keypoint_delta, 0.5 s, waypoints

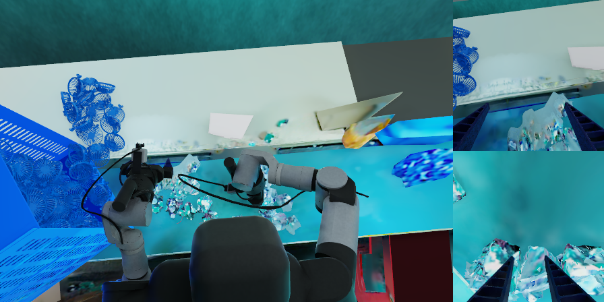R 118 1183 241, 17 98 -13, 6 12 99, 43. L -271 994 339, 5 59 80, 100 2 -7, 103. Camera 1220, -1 94 35, 100 1 0

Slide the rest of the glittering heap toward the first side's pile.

R496499498499500496498501505
